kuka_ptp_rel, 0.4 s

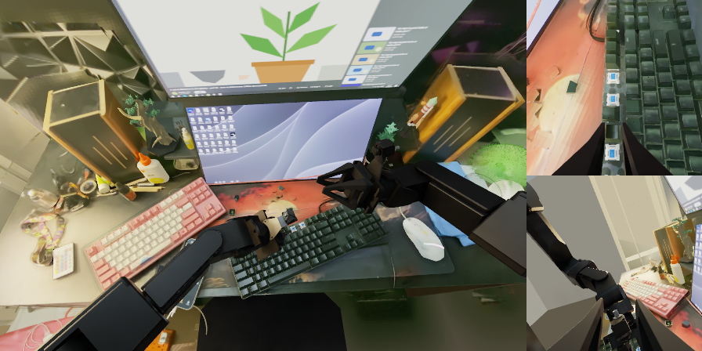R joints -26 35 49 -67 -44 78 -21, 440 -99 244, -7 98 21, 92 14 -37, 31. L joints 4 -15 -41 86 4 -28 -34, 407 -22 43, 29 -61 -74, -93 -36 -7, 17. Torso joints 0. Base. Camera 218 24 655, 51 0 -86, -1 -100 -1

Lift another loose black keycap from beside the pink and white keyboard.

R: GRIP(32.3)
L: PTP_REL {A1 1.15, A2 -0.19, A3 0.11, A4 3.73, A5 4.02, A6 -2.55, A7 -7.94}
L: GRIP(19.4)
